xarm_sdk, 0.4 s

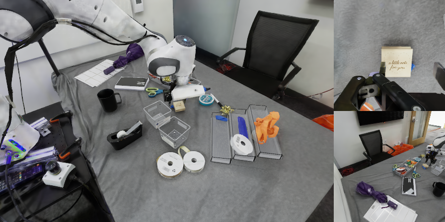R 662 -184 57, 4 22 -98, -94 35 4, 72. Camera 266 -730 624, 39 63 -68, 82 -57 -5
arm.set_servo_cartesian([662.1, -184.3, 57.5, 177.7, 12.5, -110.8])
arm.set_gripper_position(695)

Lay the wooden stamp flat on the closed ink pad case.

arm.set_servo_cartesian([680.6, -181.1, 36.0, 179.2, 15.4, -110.9])
arm.set_gripper_position(693)
